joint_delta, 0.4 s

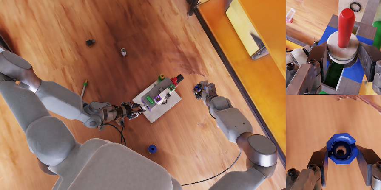R joints -1 63 -89 57 82 -9 -5, 565 -121 55, 37 36 -86, 69 -72 0, 34. L joints 5 -24 97 -123 98 19 26, 291 96 225, 52 -53 -67, 38 85 -37, 36. Camera 122 3 1427, 19 10 -98, 46 -89 0

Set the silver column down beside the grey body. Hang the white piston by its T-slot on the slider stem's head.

R500500500500500500500466 L506492500511501508497464
